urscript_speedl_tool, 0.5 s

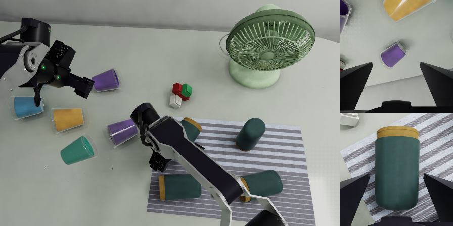R 26 706 289, 25 89 39, 84 1 -55, 87. L -264 592 419, 15 89 42, -90 -5 43, 87. Camera 744, 0 88 48, 100 0 0

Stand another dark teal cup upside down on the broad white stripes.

speedl(in_tool([0.001, 0.000, -0.002, 0.00, 0.00, 0.01]), a=5) # right
rq_move(182) # right
speedl(in_tool([0.000, 0.000, 0.000, 0.00, 0.00, 0.00]), a=5) # left
rq_move(1) # left
